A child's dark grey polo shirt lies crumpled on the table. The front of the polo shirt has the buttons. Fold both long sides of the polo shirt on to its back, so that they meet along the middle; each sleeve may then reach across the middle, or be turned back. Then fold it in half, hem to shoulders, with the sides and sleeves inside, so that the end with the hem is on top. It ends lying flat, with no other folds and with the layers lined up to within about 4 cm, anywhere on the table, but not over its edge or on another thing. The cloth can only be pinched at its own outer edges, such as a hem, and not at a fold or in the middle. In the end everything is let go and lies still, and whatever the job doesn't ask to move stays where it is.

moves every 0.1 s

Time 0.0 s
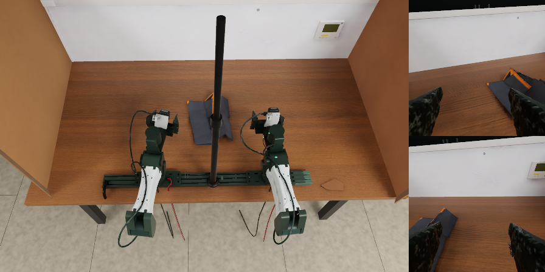C557 R565762454492505600599506508094 L458763453516504599598510483094

R489500505492500501460
R479500510484500502460
R473494515479502503460
R477481518482507504468
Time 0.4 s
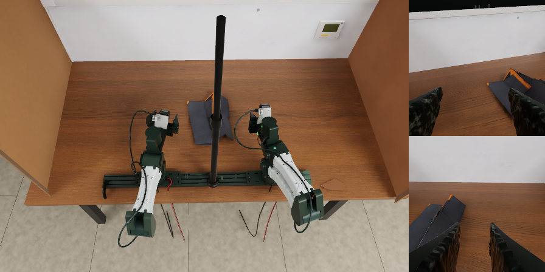C557 R555766456485528595599507514036 L458763453516504599598510483094

R477480520482509504480
R476483520482509504495
R472483522483508503500
R468483523483507503500
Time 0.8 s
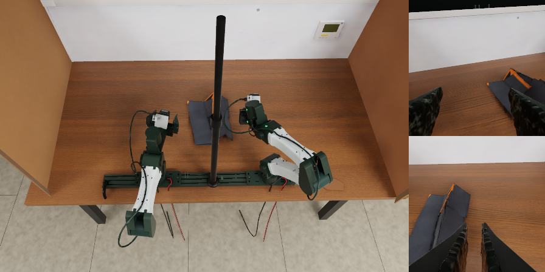C557 R545767461489554584599507509023 L458763453516504599598510483094

R477483518491506504500
R476484518491506502500
R473485518488506498500
R464486524486505495500
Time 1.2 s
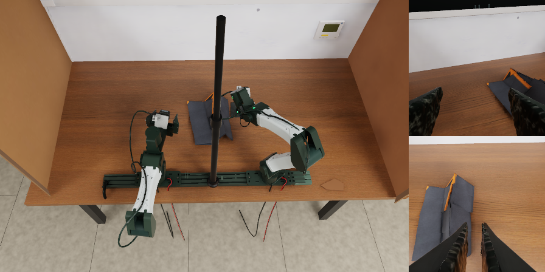C557 R537767465495571571600503504023 L458763453516504599598510483094

R461487525487505493500
R461488526489505491500
R459489527490505490500
R470489523495505493500
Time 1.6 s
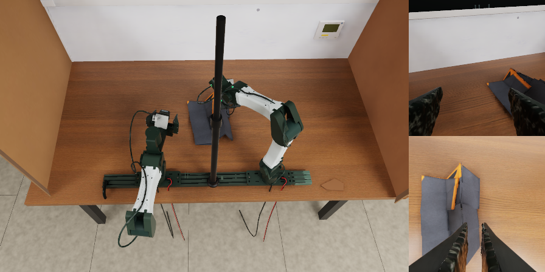C557 R524767471507584555599490504023 L458763453516504599598510483094

R469493522497504491500
R468495521496503488500
R470496520499502490500
R470501521499502488500
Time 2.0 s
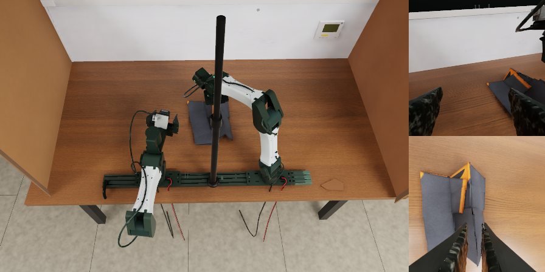C557 R515769475519587546597477505023 L458763453516504599598510483094

R471500520498501486500
R472500520501501489500
R477505518502501490500
R482504517502501491500
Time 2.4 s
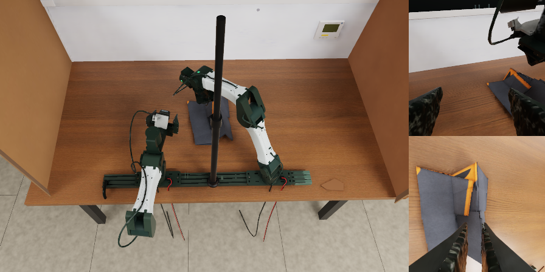C557 R508771479530586541593464507023 L458763453516504599598510483094

R483504518502500492500
R485506516502500493500
R487504513502500494500
R489502511503500496500
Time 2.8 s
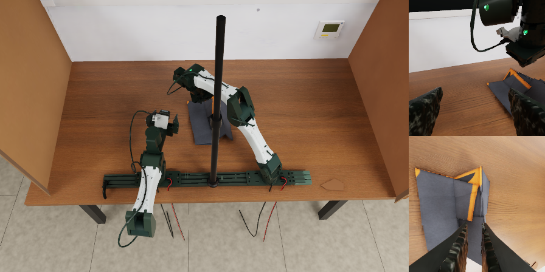C557 R504773482536585538590458509023 L458763453516504599598510483094

R494502510504500497500
R498504509504500498500
R500505509504500499500
R502507508503500498500
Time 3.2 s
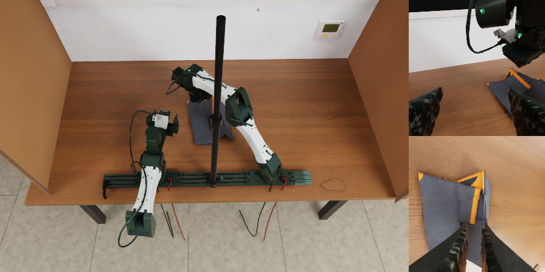C557 R502775484536585540590458508023 L458763453516504599598510483094

R505507505502500497500
R504503505502500497500
R504500505502500497500
R503498505502500498500
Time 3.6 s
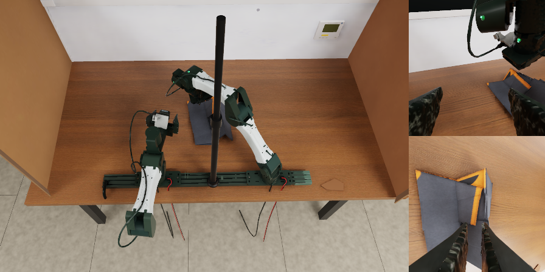C557 R503776484537584539590457508023 L458763453516504599598510483094

R503498505502500498500
R503498505502500498500
R503498505502500498500
R502498505
R502499504
R501499504
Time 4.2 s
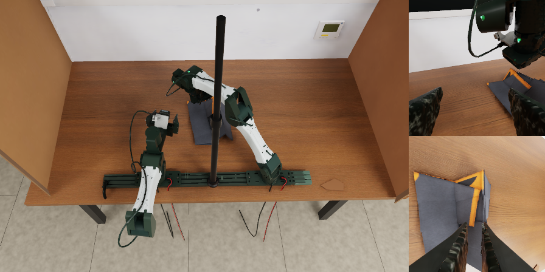C557 R503776484538583540589456508023 L458763453516504599598510483094

R500500503
hold
hold
hold
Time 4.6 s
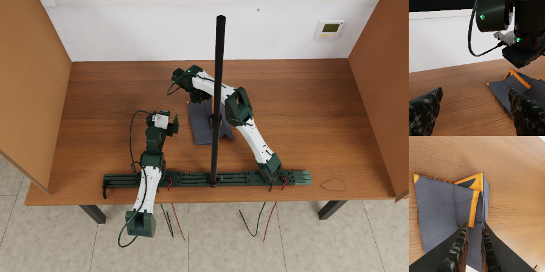C557 R503776485538583541589456508023 L458763453516504599598510483094

hold
hold
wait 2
R503512507499502498500
R506523514498503497500
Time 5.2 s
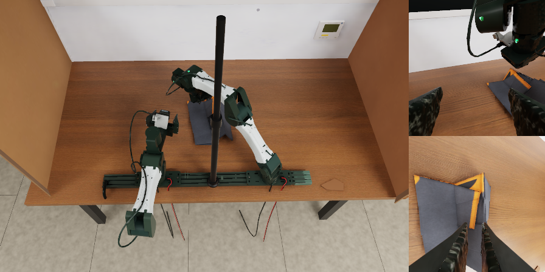C557 R503777486538583541589455507023 L458763453516504599598510483094

R510530518497504495500
R509523513497503496500
R507516510498503497500
R505510508499502497500
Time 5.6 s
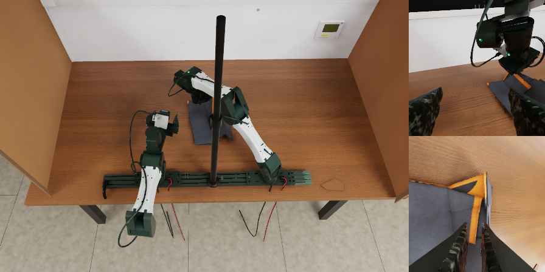C557 R506786491544583536587452505023 L458763453516504599598510483094

R506511507499502497500
R507512506499503497500
R507510505499503497500
R504505504
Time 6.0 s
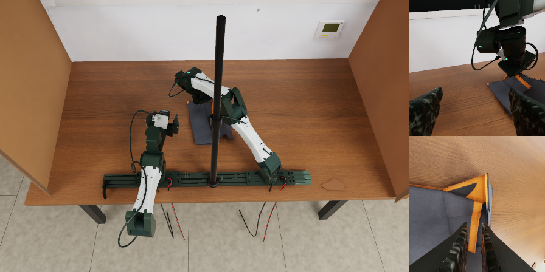C557 R507790493547582533586449505023 L458763453516504599598510483094

R504504503
R504505503
R506507503
R508509502
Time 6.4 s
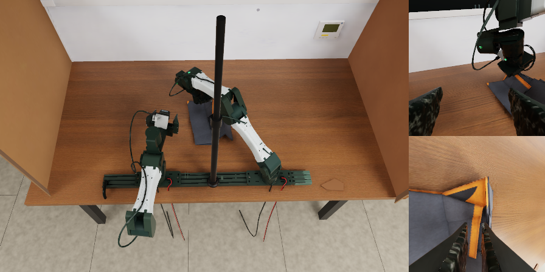C557 R508791495547582534586449503023 L458763453516504599598510483094

R508508499
R506503498
R504500497
R504500497
